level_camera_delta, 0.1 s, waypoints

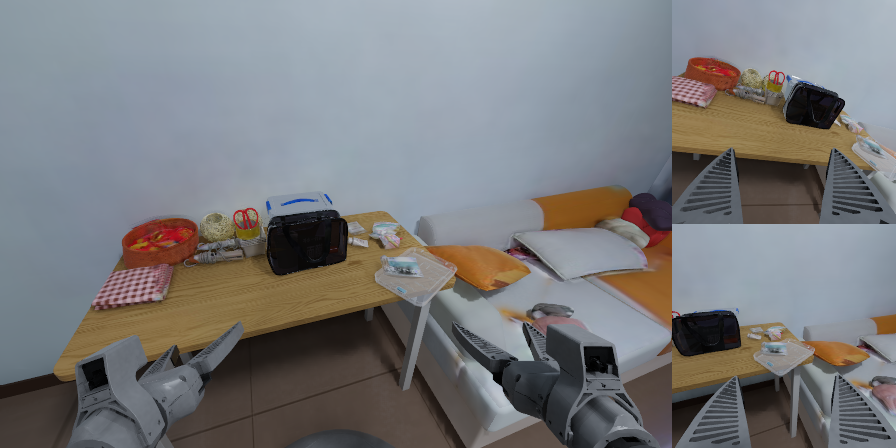R 289 413 337, 2 36 93, 100 -2 -1, 119. L -235 436 328, 0 40 92, 93 -33 14, 119. Base. Head 0 30. Camera 656, 0 50 87, 100 -1 0

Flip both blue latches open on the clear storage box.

R500500500 L500500500 B510499504
